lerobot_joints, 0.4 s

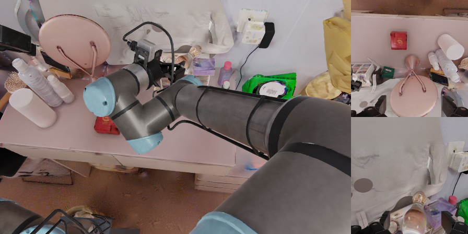R joints 132 -62 105 -163 -147 -125, 542 60 216, 76 -44 -48, -49 -87 0, 80. L joints 72 -126 112 -102 -83 -15, 371 358 432, 47 -2 -88, 2 100 -1, 88. Camera 74 4 771, 43 5 -90, 6 -100 -3
{"right_j1.pos": 131.8, "right_j2.pos": -62.3, "right_j3.pos": 105.1, "right_j4.pos": -163.3, "right_j5.pos": -146.6, "right_j6.pos": -125.4, "right_grip.pos": 91, "left_j1.pos": 71.8, "left_j2.pos": -126.4, "left_j3.pos": 111.6, "left_j4.pos": -102.3, "left_j5.pos": -82.7, "left_j6.pos": -15.4, "left_grip.pos": 100}

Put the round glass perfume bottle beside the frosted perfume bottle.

{"right_j1.pos": 126.4, "right_j2.pos": -68.3, "right_j3.pos": 100.7, "right_j4.pos": -143.1, "right_j5.pos": -129.6, "right_j6.pos": -107.6, "right_grip.pos": 77, "left_j1.pos": 71.8, "left_j2.pos": -126.4, "left_j3.pos": 111.6, "left_j4.pos": -102.3, "left_j5.pos": -82.7, "left_j6.pos": -15.4, "left_grip.pos": 100}
